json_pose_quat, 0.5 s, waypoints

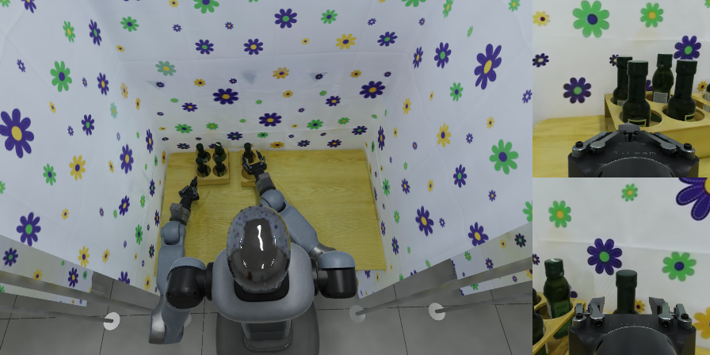R 624 44 118, 93 31 -21, 32 -95 0, 62. L 534 296 68, 95 -22 -21, -22 -97 0, 0. Camera -150 -17 1382, 45 -1 -89, -4 -100 -1
{"right": {"position": [0.624, 0.044, 0.118], "rotation": [0.102, -0.768, -0.125, -0.620], "gripper": 0.062}, "left": {"position": [0.534, 0.296, 0.068], "rotation": [0.069, 0.774, -0.089, 0.623], "gripper": 0.000}}

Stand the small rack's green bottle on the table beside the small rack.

{"right": {"position": [0.645, 0.052, 0.114], "rotation": [0.104, -0.767, -0.129, -0.621], "gripper": 0.048}, "left": {"position": [0.531, 0.296, 0.057], "rotation": [0.070, 0.783, -0.088, 0.612]}}
